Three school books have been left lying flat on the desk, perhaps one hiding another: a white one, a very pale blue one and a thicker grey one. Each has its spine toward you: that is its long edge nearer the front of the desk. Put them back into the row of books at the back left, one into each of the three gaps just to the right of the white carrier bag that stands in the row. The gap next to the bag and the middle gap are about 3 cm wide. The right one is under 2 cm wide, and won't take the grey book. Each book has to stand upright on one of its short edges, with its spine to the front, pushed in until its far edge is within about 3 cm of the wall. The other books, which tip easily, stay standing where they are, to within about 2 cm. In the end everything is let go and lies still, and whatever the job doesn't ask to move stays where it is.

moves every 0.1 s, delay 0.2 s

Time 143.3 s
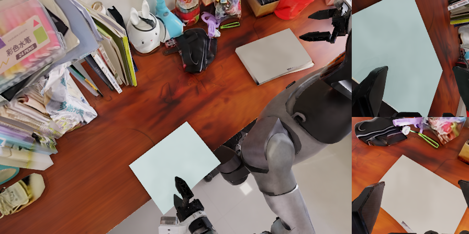C571 R596631365430560538549502587081e635628318 L501660250453551572504420559072e558616225

L522508483515486491500
L524517484516487493500
L524525485517489494500
L514530494517492498500
L506530500514495501500
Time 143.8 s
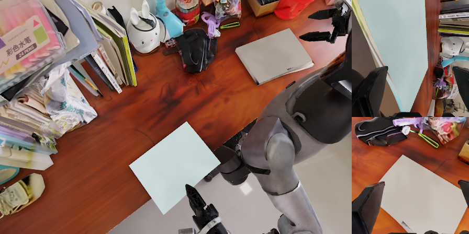C571 R596631365430560538549502587081e635628318 L510664248447537576485407534072e561619228

L502523501509497503500
L499514501506498503500
L496507502504498503500
L493503503503499503500
L494502502501499503500
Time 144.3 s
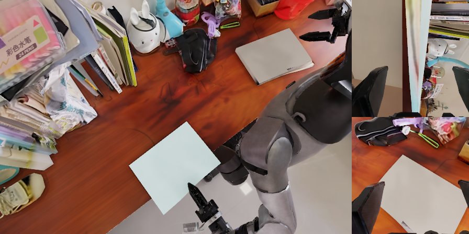C571 R596631365430560538549502587081e635628318 L511674252443518580487402512072e555629231

L495501500501499502500
L496501499501499502500
L496501499
L496501499500498502500
L496501500501498502500
